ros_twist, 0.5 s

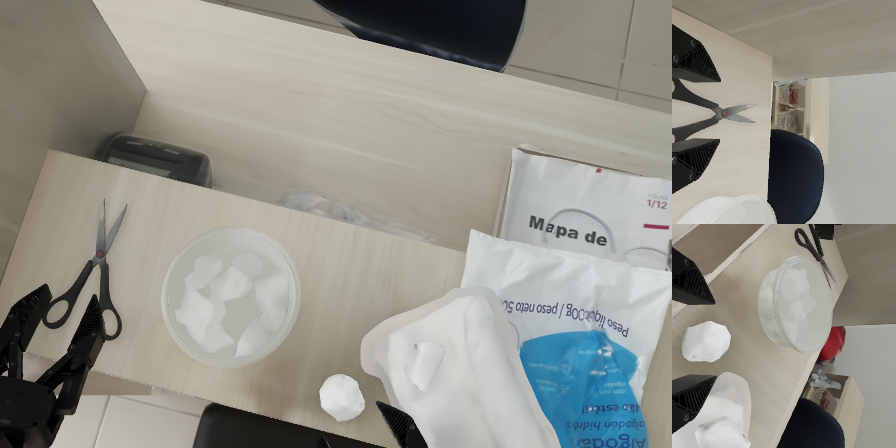R 170 -19 62, 60 54 -59, 67 -74 1, 64. L 223 320 51, 90 3 -44, 4 -100 0, 52. Camera 199 7 898, 21 5 -98, 24 -97 0

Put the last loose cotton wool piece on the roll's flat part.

right_twist: {linear: {x: 0.029, y: 0.027, z: -0.047}, angular: {x: -0.01, y: 0.00, z: 0.00}}
right_gripper: {position: 0.065}
left_twist: {linear: {x: 0.049, y: 0.001, z: -0.042}, angular: {x: 0.00, y: 0.00, z: 0.00}}
left_gripper: {position: 0.052}
